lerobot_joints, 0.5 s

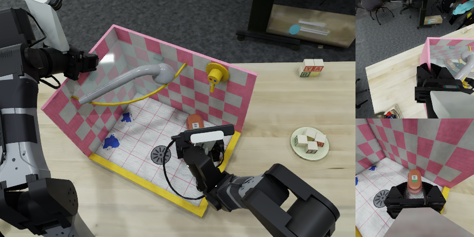R joints 46 114 45 42 33 14, 406 26 45, 91 16 -37, 18 -98 2, 57. L joints 16 109 125 -65 31 30, 489 294 311, 69 -32 -65, -42 -91 0, 8. Camera 8 7 843, 49 9 -87, 5 -100 -7
{"right_j1.pos": 46.0, "right_j2.pos": 113.8, "right_j3.pos": 45.0, "right_j4.pos": 42.1, "right_j5.pos": 33.4, "right_j6.pos": 14.0, "right_grip.pos": 61, "left_j1.pos": 16.4, "left_j2.pos": 108.8, "left_j3.pos": 125.1, "left_j4.pos": -65.0, "left_j5.pos": 30.8, "left_j6.pos": 30.3, "left_grip.pos": 9}

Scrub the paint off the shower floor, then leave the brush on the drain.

{"right_j1.pos": 49.1, "right_j2.pos": 125.4, "right_j3.pos": 65.7, "right_j4.pos": 32.7, "right_j5.pos": 31.5, "right_j6.pos": 14.8, "right_grip.pos": 47, "left_j1.pos": 16.4, "left_j2.pos": 108.0, "left_j3.pos": 123.9, "left_j4.pos": -64.0, "left_j5.pos": 31.1, "left_j6.pos": 30.0, "left_grip.pos": 0}
